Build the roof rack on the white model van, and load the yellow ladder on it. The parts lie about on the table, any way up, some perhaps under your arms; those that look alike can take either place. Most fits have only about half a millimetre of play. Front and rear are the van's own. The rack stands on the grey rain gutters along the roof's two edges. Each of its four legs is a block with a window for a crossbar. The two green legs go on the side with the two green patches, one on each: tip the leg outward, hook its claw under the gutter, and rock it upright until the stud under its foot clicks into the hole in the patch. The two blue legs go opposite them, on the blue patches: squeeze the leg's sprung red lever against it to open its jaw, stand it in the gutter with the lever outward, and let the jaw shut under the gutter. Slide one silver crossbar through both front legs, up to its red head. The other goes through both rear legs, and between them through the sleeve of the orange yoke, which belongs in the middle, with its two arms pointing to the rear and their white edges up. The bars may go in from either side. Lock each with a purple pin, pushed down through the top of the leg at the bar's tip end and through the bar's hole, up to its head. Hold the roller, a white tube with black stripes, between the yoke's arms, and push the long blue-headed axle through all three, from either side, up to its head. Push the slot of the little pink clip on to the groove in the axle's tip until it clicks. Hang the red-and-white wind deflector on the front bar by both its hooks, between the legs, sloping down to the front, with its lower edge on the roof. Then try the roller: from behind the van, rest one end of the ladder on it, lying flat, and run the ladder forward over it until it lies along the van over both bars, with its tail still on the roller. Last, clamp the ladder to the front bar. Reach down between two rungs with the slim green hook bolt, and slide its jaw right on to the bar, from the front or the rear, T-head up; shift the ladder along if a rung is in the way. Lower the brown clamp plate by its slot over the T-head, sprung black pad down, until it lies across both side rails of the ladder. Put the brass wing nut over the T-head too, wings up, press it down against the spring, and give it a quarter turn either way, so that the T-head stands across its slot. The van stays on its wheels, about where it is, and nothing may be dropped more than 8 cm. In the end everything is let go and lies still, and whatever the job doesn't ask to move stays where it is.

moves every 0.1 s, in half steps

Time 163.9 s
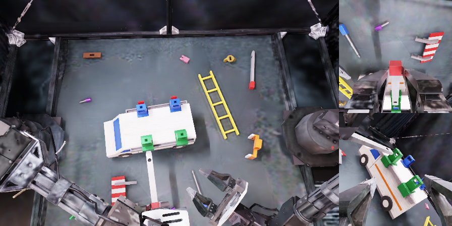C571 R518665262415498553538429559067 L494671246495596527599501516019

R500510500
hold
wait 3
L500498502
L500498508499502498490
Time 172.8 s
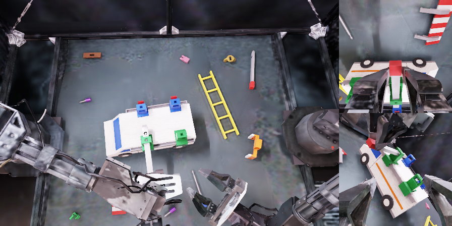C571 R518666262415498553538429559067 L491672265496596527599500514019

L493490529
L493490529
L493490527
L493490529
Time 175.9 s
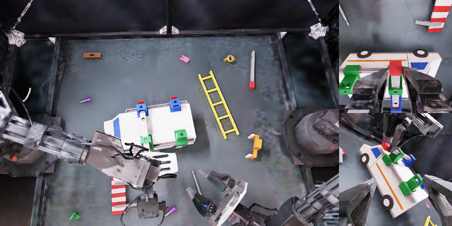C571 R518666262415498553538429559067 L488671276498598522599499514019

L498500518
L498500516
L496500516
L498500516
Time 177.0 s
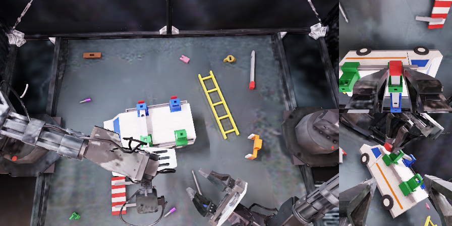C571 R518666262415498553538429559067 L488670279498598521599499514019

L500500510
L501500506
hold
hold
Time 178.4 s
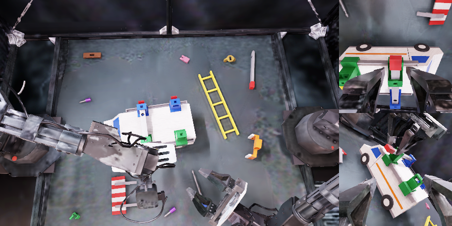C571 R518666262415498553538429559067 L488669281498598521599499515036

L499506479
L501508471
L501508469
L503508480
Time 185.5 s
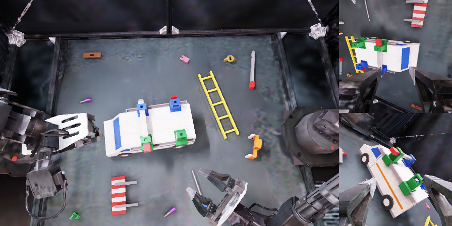C571 R518666262415498553538429559067 L457634282537593502591463518047

L399428516483500469500
L397432516482502471500
L436462509490502483500
L473494502
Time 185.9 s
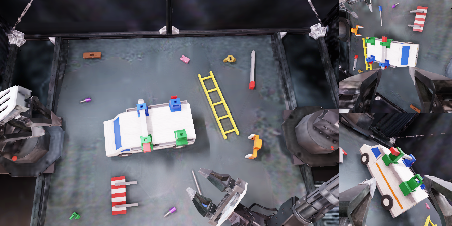C571 R518666262415498553538429559067 L442621284553584493583449522047

L499514498
L503518497
L504518499501498506500
L504520499502498507500
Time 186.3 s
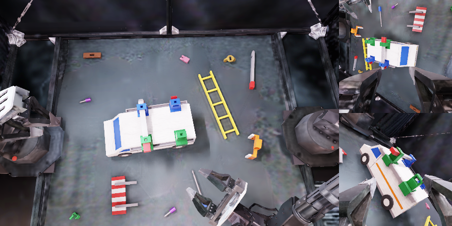C571 R518666262415498553538429559067 L442622284553585493584450522047

L504514499
L504510499
L502504500
hold
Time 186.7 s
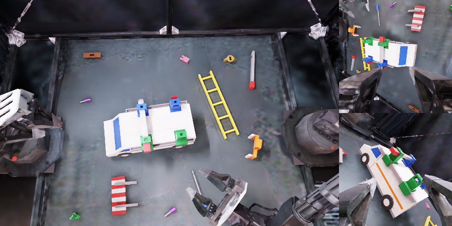C571 R518666262415498553538429559067 L442623284551586493584451522047

hold
R505478503499498494467
R511456505501496488467
R524462510502494476480
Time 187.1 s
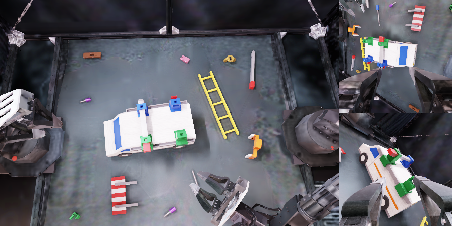C571 R519662263415503552534426559037 L442623284551586494584451522047

R535484515504492466500
R544504515504490458500
R546510515505490456500
R544514515504490458500
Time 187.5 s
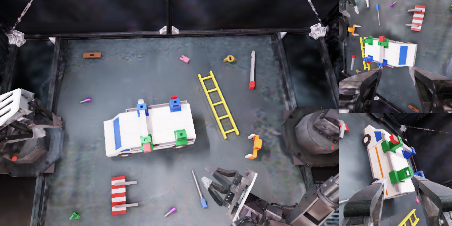C571 R526662266415522549511418557035 L442623284551586494584451522047

R544516515505488456500
R546516515503488455500
R546514515503490455500
R543516517504490458500
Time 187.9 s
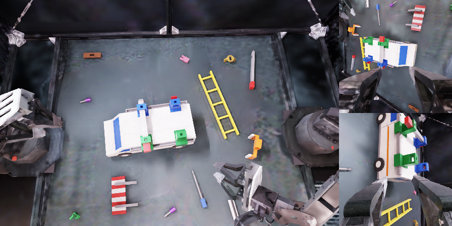C571 R533664268421543544485417553035 L442623284551586494584451522047

R545516519504492458500
R544518521505492456500
R544518521503492455500
R543518519503494455500
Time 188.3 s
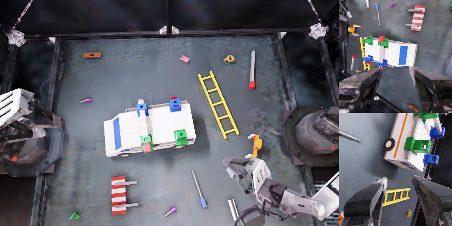C571 R540666271431559542462421548035 L442623284551586494584451522047

R543518519503494455500
R541514516503494455500
R537510515502494457500
R536508513502494459500
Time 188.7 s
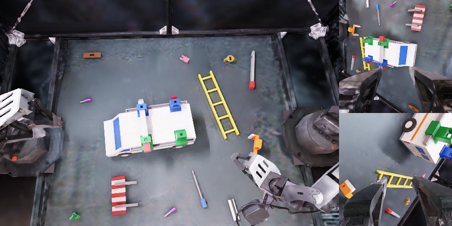C571 R549669276451576542436435542035 L442623284551586494584451522047

R538510513502492459500
R538508512502492457500
R538508512502494457500
R538508513504494458500
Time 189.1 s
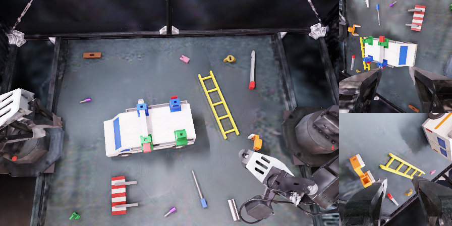C571 R557671279470585543419454536035 L442623284551586494584451522047

R538510513504494458500
R538510512504492458500
R538512512505492456500
R538512512505492456500
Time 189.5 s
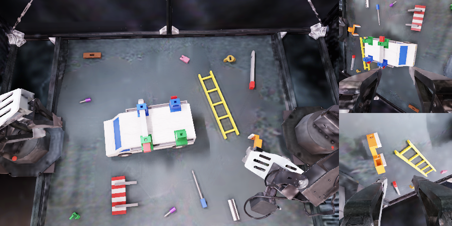C571 R565672282491589545407476529035 L442623284551586494584451522047

R538512513505494456500
R523510508501496471500
R513516505500498482500
R507522504499498487500
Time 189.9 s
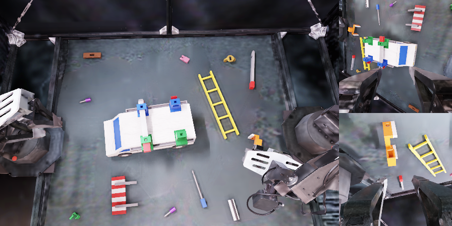C571 R569674284504588547404491526035 L442623284551586494584451522047

R507528504501498488500
R509528506501498488500
R511526507501498488500
R510524509500498490500
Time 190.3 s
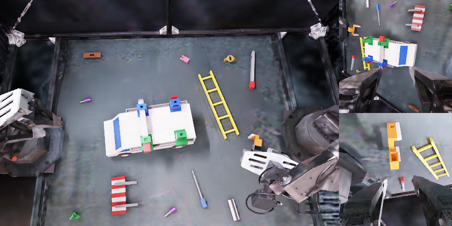C571 R570676284508588547403495526035 L442623284551586494584451522047

R510524509500498490500
R510524509502498490500
R509520506502500492500
R507516504501500494500
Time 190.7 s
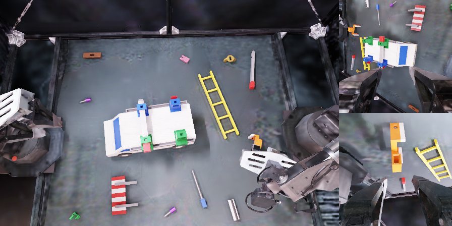C571 R571679285510587548403498525035 L442623284551586494584451522047

R506510501
R506510501
R505510503
R506508501
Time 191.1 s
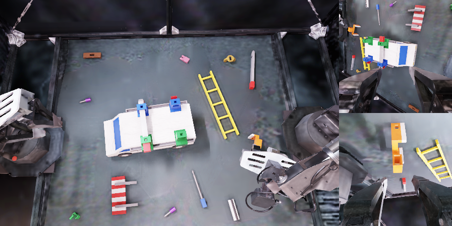C571 R571679286511587548403498525035 L442623284551586494584451522047

R502506500
R502504500
hold
hold
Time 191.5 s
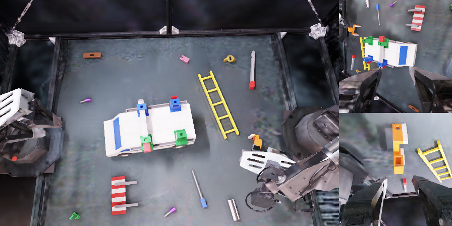C571 R572680286512587548403499525035 L442623284551586494584451522047

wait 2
R502516509499500498500
R502528517
R503532521
R502524515
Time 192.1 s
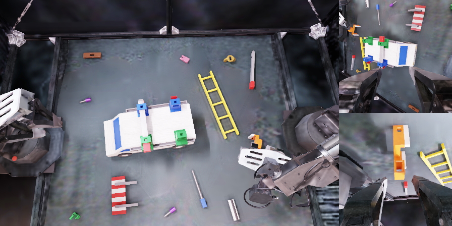C571 R572684288513587547403501525035 L442623284551586494584451522047

R501520511
R502518509
R501516511
R501516511
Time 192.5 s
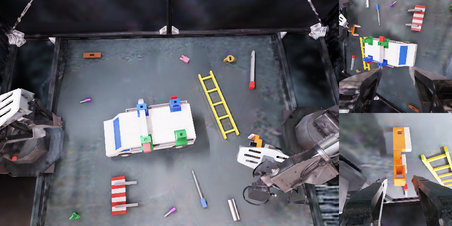C571 R573688290513587547403501525035 L442623284551586494584451522047

R502514509
R502514509
R501510506
R501506506
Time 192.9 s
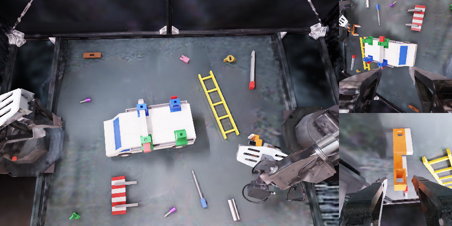C571 R573690291513587547403501525035 L442623284551586494584451522047

hold
hold
hold
hold
R500500500500500500465
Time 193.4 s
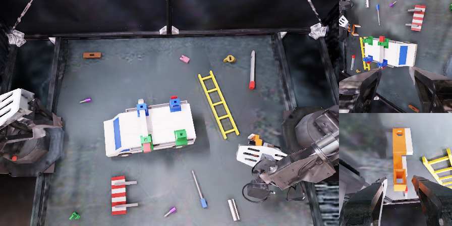C571 R573690291513587547403501524028 L442623284551586494584451522047

R500500500500500500465
R500500500500500500479
R500500500500500500485
R500500500500500500485
R500500500500500500485
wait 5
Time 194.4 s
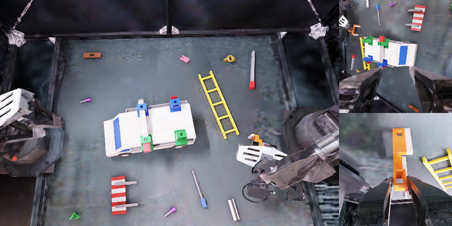C571 R573690291513587547403501524016 L442623284551586494584451522047

R498472500 L510482492504502499477
R496444499 L519462488509502496477
R471428491490492506490 L536474472518506494487
R447428483483484510490 L550496465525508492500
